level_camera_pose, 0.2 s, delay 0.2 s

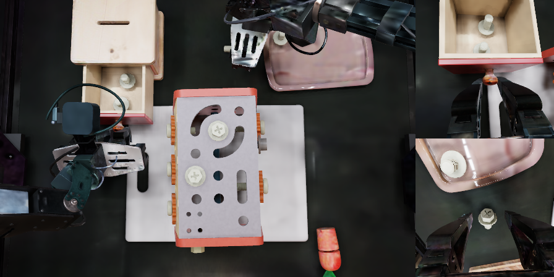R 67 664 265, 4 100 -1, -18 0 -98, 48. L -173 645 91, 10 77 63, 99 -14 1, 17. Camera 698, -1 99 12, 100 1 0
R517666316504600499482500402048 L457661273510577563599486501017

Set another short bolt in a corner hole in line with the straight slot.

R516668317503600500483500401049 L457661272511577563599486501000
